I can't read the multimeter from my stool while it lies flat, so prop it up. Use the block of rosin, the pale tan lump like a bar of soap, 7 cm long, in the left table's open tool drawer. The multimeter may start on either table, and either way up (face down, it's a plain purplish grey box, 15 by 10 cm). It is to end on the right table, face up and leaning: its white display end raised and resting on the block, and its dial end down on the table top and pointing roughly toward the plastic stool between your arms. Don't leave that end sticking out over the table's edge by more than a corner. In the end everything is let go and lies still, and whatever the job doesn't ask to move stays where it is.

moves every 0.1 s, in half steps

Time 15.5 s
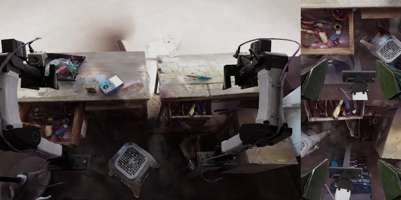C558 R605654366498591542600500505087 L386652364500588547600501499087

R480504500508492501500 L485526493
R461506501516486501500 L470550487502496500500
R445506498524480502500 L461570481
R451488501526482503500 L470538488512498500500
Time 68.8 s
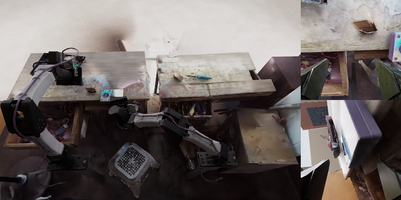C558 R446717385473531591514595472086 L394689399501582557600501496086

L484450532522498500500
L486456532520498500500
L486458532520498500500
L488458532520498500500
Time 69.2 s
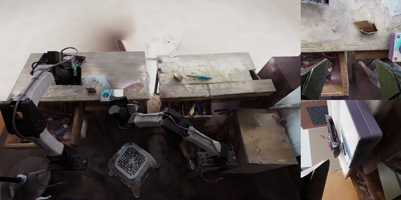C558 R446717385472531591514595472086 L394688399501582557600501496086

L488458532520498500500
L488458532520498500500
L488458532520498500500
R496504513500502500500 L488458532520498500500
R491508527500504500500 L490458533520498500500
R490512535500506500500 L495462530518500499500
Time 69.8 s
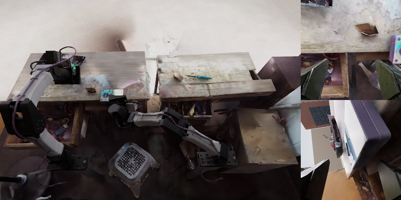C558 R444715387471529591511596473086 L393686400500580560600501498086

R496526536499506496500 L498468524516500499500
R501538527495504491500 L499478518510500500500
R506540523496504489500 L499482516508500499500
R510538524496504489500 L500484514508500499500
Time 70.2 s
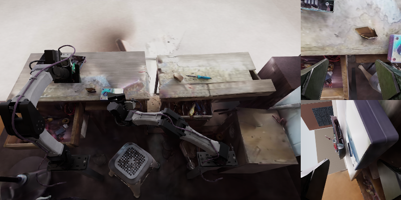C558 R442715390471528592508596473086 L393685401501579562600501498086

R512536526496504487500 L500484514508500499500
R512536522496504487500 L500486514508500499500
R515536517494504487500 L500486514508500499500
R516532511494504487488 L500486514508500499500
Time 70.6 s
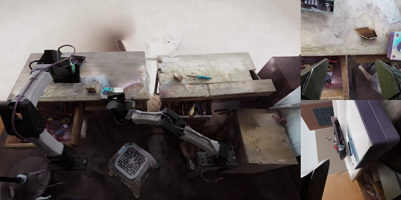C558 R441716392472528592508596473084 L393685401501578562600501498086

R517528509494502487488 L500486512506500501500
R516518511496504489479 L498486512506500501500
R514508511497504491486 L498488510
R514500511497504491479 L498488510
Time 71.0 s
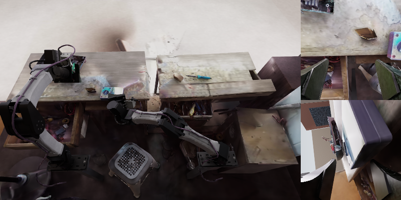C558 R441717392472530591511595472062 L393685401501578563600501497086

R514492513499504494486 L498488510
R514486513499504494479 L498488510
R514480513499506496486 L498488510
R514472513501506496476 L498488510
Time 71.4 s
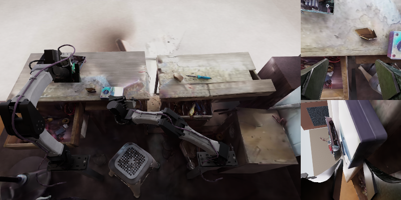C558 R442719392472532591513595471033 L393684402501578563600501497086

R512462514500506498484 L498490510
R512454514500506500478 L499494506
R510444514502506500486 L499498504
R511422508502506502485
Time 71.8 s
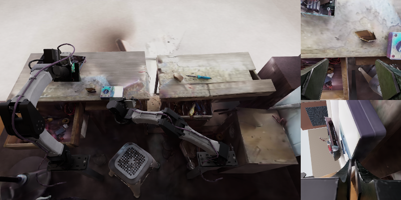C558 R442718392472532591514595471003 L393683402501577564600501497086

R512406500502506500494
R514382490
R511356484502506502500
R509366485503506505500
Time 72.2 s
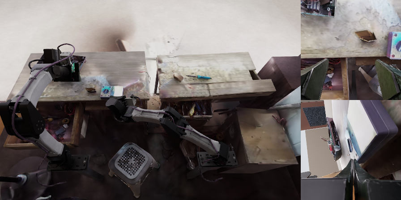C558 R443711392473534590516594470000 L393683403501577564600501497086

R510388490505506505500
R513424494503508505500
R513450494502508500500
R513456494502506500500
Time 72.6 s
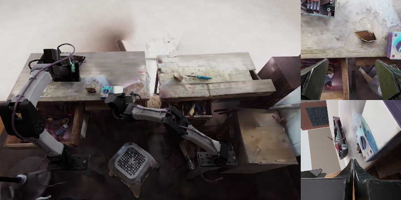C558 R443705392473533590515594470000 L393683403501576564600501497086

R513452494502506500500
R511452494502506502500
R511452494502506502500
R511452494502506502500
R511450494504506503500
R509450494504506503500
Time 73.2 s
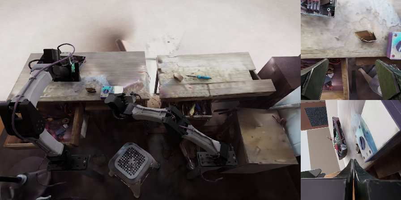C558 R443705392473533590515594470000 L393683403501576564600501497086

R509452494504506503500
R509458494502506502500
R509460494502506502500
R507458493502506502500
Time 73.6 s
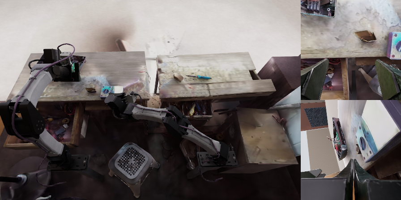C558 R443705392474533591516594470000 L393683403501576564600501497086

R507456495503506505500
R505454495503506507500
R505452495503504507500
R505452495503504507500
R505452495503504507500
R505452495503504507500
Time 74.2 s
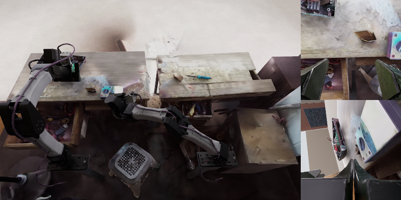C558 R444705392474534591516594470000 L393683403501576564600501497086

R505452495503504507500
R505458495503504505500
R503476494
R501502492
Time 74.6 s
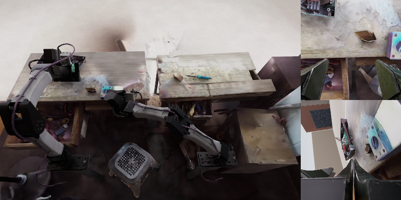C558 R444696393474530592512595472000 L393683403501576564600501497086

R499520492
R499522492
R497522491
R487548479499500496540
R477572468499500496540
